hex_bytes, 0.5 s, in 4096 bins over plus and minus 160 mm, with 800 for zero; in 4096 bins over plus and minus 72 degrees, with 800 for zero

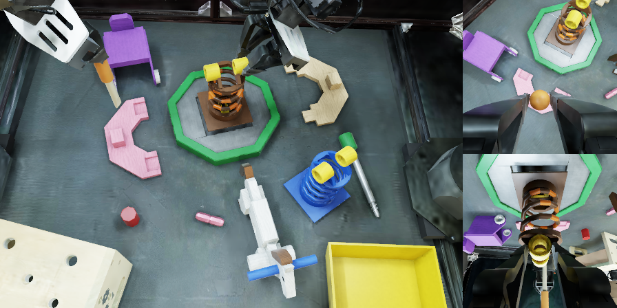R 45 537 434, -61 78 -17, 26 -1 -96, 28. L -169 427 362, 37 87 33, 69 -2 -72, 19. Camera 699, 4 90 44, 100 -5 0

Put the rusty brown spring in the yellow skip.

7D680B7D5800800800FFF800800800800800800FFF
